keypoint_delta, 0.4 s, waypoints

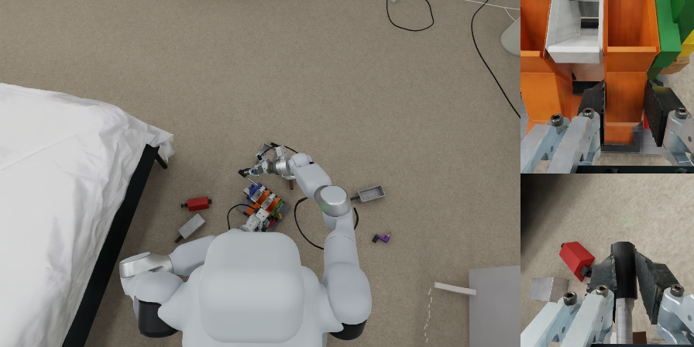R -83 1369 504, -87 49 6, 44 72 54, 19. L 35 1409 312, 42 73 53, 79 -1 -62, 28. Camera 1495, 0 94 34, 100 0 0

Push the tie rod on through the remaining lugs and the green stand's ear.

R507501495506507502494489489 L500500500490500508510500492
